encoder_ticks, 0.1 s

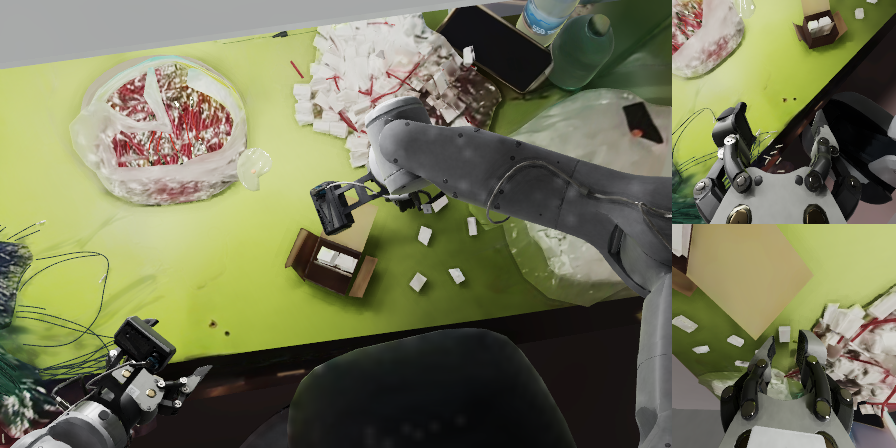R joints -15 -66 -3 -77 -35 -40 69, 421 -96 28, 0 0 -100, 98 18 0, 29. L joints 22 4 32 -128 43 4 8, 244 235 100, 52 -56 -64, -74 -68 0, 82. Camera 187 32 1277, 15 -3 -99, -19 -98 0
1878,1295,2010,1168,1653,1593,2836,29,2295,2091,2410,594,2540,2099,2139,82

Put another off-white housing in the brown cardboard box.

1865,1286,2004,1188,1634,1590,2818,24,2295,2091,2410,594,2540,2099,2139,82
